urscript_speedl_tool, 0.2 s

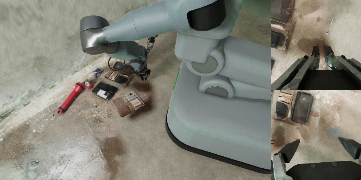R 75 892 1080, -29 96 4, 14 0 99, 101. L 58 963 881, 17 94 30, 98 -12 -16, 11. Camera 1019, 0 77 64, 100 0 0

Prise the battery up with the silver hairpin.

speedl(in_tool([0.002, -0.001, 0.000, 0.01, 0.01, 0.02]), a=5) # right
rq_move(0) # right
speedl(in_tool([0.094, 0.063, 0.064, -0.07, 0.20, 0.46]), a=5) # left
rq_move(230) # left
